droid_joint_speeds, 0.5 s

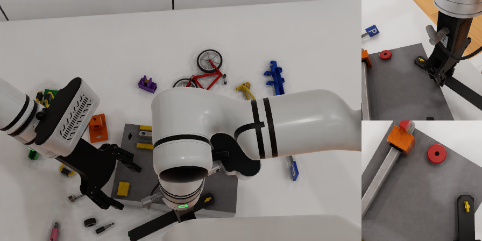R joints 80 113 -147 -74 69 77 158, 237 19 62, 0 0 -100, -94 -34 0, 20. L joints -81 -83 37 -51 155 66 -34, 282 109 105, -29 -57 -77, -88 47 -1, 62. Camera 87 33 753, 42 -4 -91, -10 -100 0

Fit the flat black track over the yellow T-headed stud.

[0.00, 0.03, 0.08, 0.15, 0.01, 0.02, 0.31, 1.00, 0.00, 0.00, 0.00, 0.00, 0.00, 0.00, 0.00, 0.00]
